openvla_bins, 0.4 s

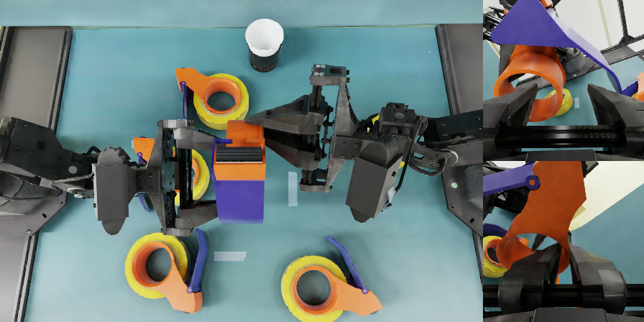R 21 -45 421, -97 -12 21, -1 -85 -52, 6. L -6 20 446, 100 0 -4, 1 100 10, 62. Camera 679, -4 -28 -96

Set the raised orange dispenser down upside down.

128 128 128 128 128 128 0 128 128 128 128 129 129 0
